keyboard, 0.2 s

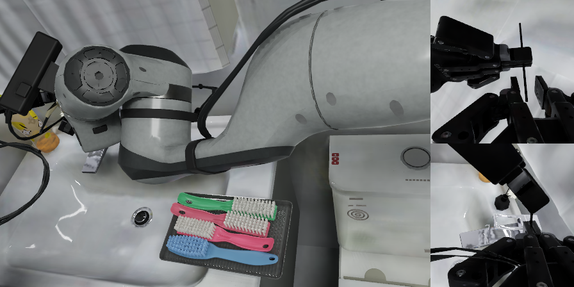R -405 412 519, -59 56 59, 51 -31 80, 2. L -434 380 523, 83 35 43, -55 50 67, 23. Camera 715, -23 74 63, 96 29 0

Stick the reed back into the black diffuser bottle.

R> x2 L> d1 x23
